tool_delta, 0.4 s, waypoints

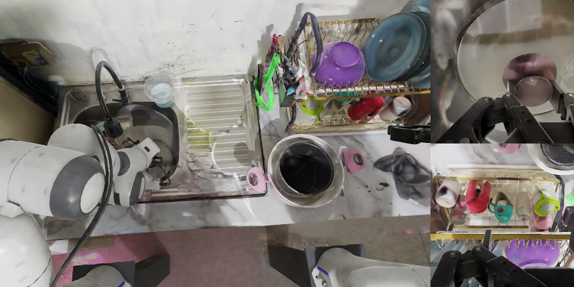R 442 560 215, -3 89 46, -100 0 -6, 87. L -272 1055 273, 1 96 29, -100 0 5, 41. Camera 1101, 0 95 31, 100 0 0

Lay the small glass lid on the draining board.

L478478370504487498460
